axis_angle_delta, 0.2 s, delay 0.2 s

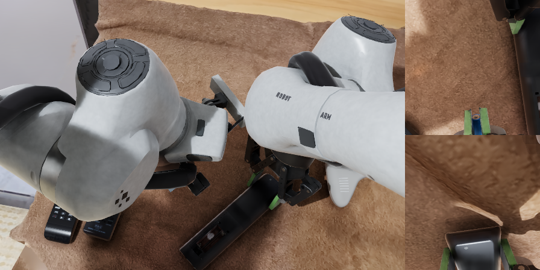R 469 -28 24, -28 20 -94, -55 -83 -1, 49. L 441 102 82, 17 -12 -98, -60 -80 0, 10. Camera 152 -5 750, 48 13 -87, 27 -96 0

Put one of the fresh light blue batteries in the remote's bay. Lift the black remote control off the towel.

right position: -0.4 -0.9 -0.9; rotation: -0.83 0.49 -0.25 0.8; gripper: 0.9
left position: -6.9 -5.8 -1.1; rotation: -0.43 -0.57 0.70 4.9; gripper: 0.0
